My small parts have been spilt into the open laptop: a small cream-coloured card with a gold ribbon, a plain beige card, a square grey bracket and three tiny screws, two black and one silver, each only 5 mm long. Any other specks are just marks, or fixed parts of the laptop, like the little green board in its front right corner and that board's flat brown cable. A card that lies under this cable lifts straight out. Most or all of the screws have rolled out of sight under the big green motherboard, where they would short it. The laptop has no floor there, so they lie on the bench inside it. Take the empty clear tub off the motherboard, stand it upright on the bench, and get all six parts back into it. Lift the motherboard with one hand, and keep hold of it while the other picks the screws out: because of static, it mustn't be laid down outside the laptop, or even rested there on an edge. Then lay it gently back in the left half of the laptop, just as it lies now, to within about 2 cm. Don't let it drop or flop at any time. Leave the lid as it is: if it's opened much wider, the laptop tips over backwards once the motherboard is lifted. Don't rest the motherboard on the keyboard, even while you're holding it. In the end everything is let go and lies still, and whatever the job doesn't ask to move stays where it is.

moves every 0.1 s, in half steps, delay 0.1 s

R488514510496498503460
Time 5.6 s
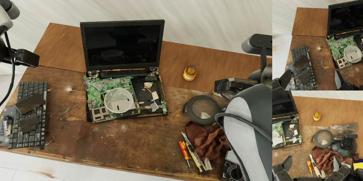C557 R572621333503588547600501492088e547570186 L431620348506588548599499489088e436572197

R473528519493496503460
R457542532491494506460
R454544539491494506460
R460542534491494506461
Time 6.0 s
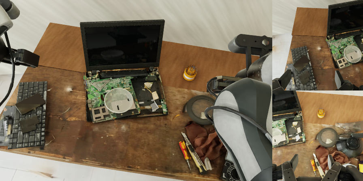C557 R565628338499591542600504495058e550565191 L431620348506588548599499489088e436572197

R460540536489494506471
R456540537489494506480
R454544537489494506490
R454546537489494506500
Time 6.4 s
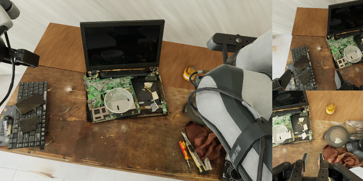C557 R555639345493594533600508500028e554554206 L431620348506588548599499489088e436572197

R456544535489494508500
R454542537489494508500
R456544539489494506500
R456546537489494506500
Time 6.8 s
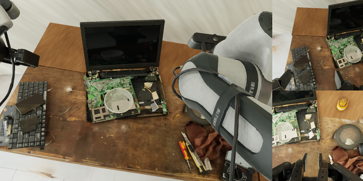C557 R547647351488596526599512503028e556548220 L431620348506588548599499489088e436572197

R456546539489494508500
R456544537491492508500
R456544537489492506500
R454544537489494506500
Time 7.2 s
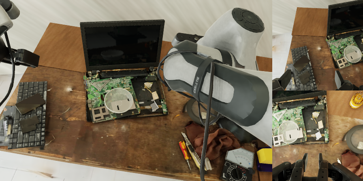C557 R537658359482597516598517507028e555544240 L431620348506588548599499489088e436572197

R456546539489494508500
R458546536491494508500
R458548534491494506500
R455548533491494506500
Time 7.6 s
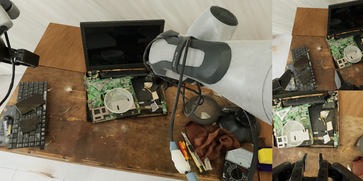C557 R529666365478597510597522509028e552544255 L431620348506588548599499489088e436572197

R455550533489494506500
R459550532489494506500
R461552530491494506500
R458554526493496505500
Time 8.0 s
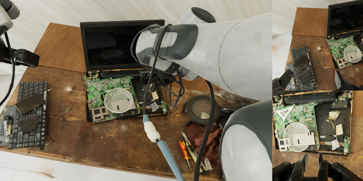C557 R520678371473596501596526511028e545547272 L431620348506588548599499489088e436572197

R460556524493496505500
R465556521495496505500
R472550515
R481542508498498502500
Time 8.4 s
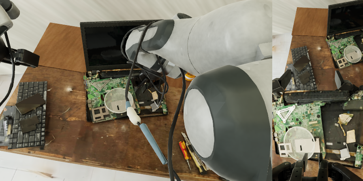C557 R514689374471596496595529512028e541551282 L431620348506588548599499489088e436572197

R483530507
R487524507
R491522506
R492520501
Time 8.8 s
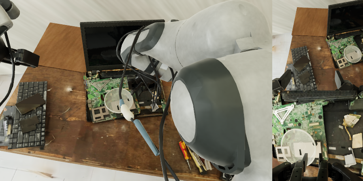C557 R511694375471596496595530513028e539554287 L431620348506588548599499489088e436572197

R494518503
R494516503
R494514503
R494514501
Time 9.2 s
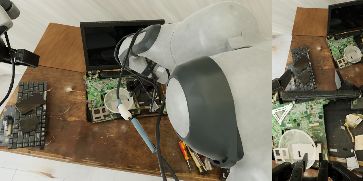C557 R510697375471596496595530513028e538556289 L431620348506588548599499489088e436572197

R496514501
R498508502
R498504502
hold
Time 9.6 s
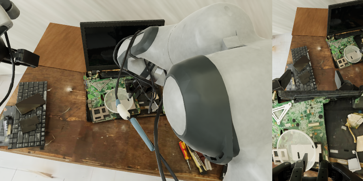C557 R510698375471596496595530513028e537557290 L431620348506588548599499489088e436572197

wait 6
R500512502
R500522502
R500528502
R498514500
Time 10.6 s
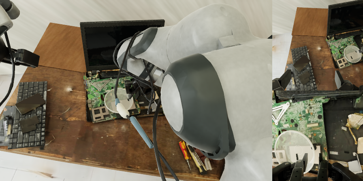C557 R510703375471596496595530513028e537558292 L431620348506588548599499489088e436572197

R496508501
R496508501
R496514499
R496516501
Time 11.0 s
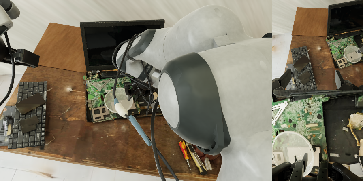C557 R509705375471595496595530513028e536559294 L431620348506588548599499489088e436572197

R496514501
R498508500
hold
hold
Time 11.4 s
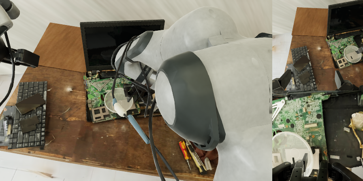C557 R508707375471595496595530513028e536560295 L431620348506588548599499489088e436572197

hold
hold
R500498498498500500472
R500500498498500500472
R500500500498500500475
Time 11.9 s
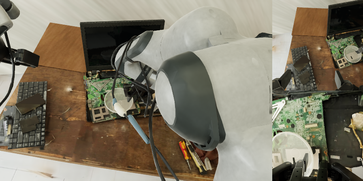C557 R508706375470595496594530513011e536560295 L431620348506588548599499489088e436572197

R500500502500500500485
R500500500500500500494
hold
hold
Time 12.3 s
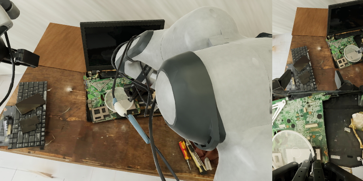C557 R508706375470595496594530513005e536559294 L431620348506588548599499489088e436572197

R506478497
R509456494
R532456474
R551474456
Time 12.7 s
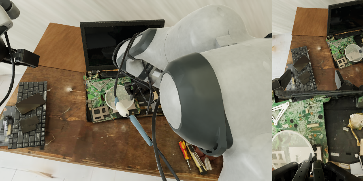C557 R512699372470595496594531512005e539556289 L431620348506588548599499489088e436572197

R563492447
R536492473
R532494474
R542502464
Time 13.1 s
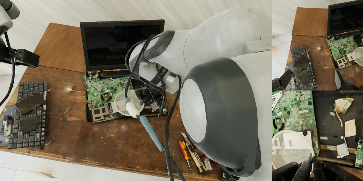C557 R520699365470595496594530513005e543552283 L431620348506588548599499489088e436572197

R564504449
R543496468
R535498469
R542502464
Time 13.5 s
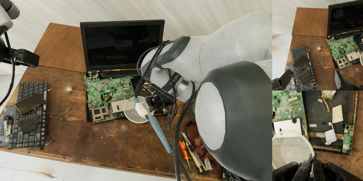C557 R528699359470595496594530513005e546550279 L431620348506588548599499489088e436572197

R562500450
R543496468
R535502469
R540510466
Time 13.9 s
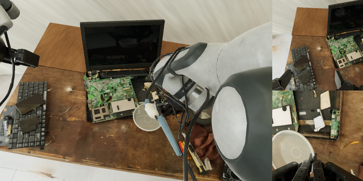C557 R538699351470595496594531513005e549548275 L431620348506588548599499489088e436572197

R555510457
R534502475
R514512487
R512524488
